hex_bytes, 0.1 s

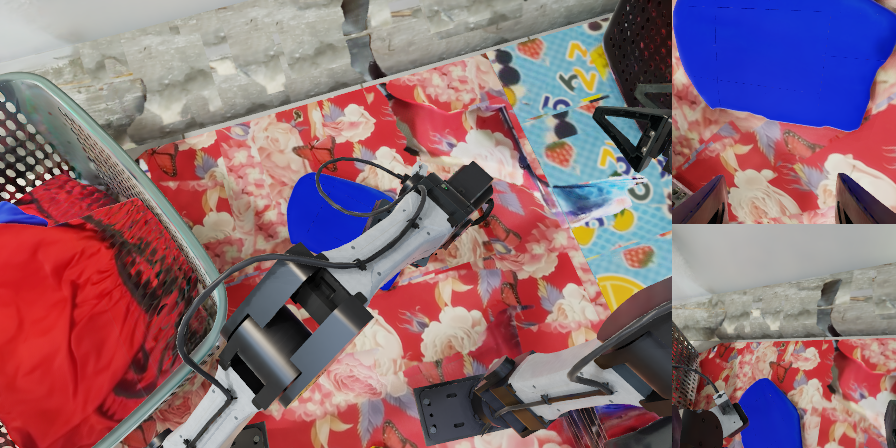R 336 534 315, -65 37 66, 76 39 53, 98. L 77 812 238, -24 95 21, 88 31 -36, 53. Camera 1009, 0 95 30, 100 0 0

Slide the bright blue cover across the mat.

8067FF7FF80080080000086E8E58D48147F084B83A
